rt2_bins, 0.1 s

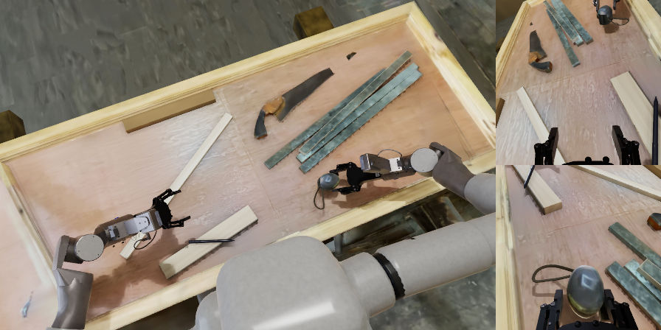R 261 -340 84, 27 76 -58, 95 -32 2, 52. L 344 120 167, 14 -86 -49, -95 2 -31, 69. Camera 72 30 1124, 31 -13 -94, -38 -93 0

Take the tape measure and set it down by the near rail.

0 125 119 123 128 129 126 211 128 128 128 128 128 128 2
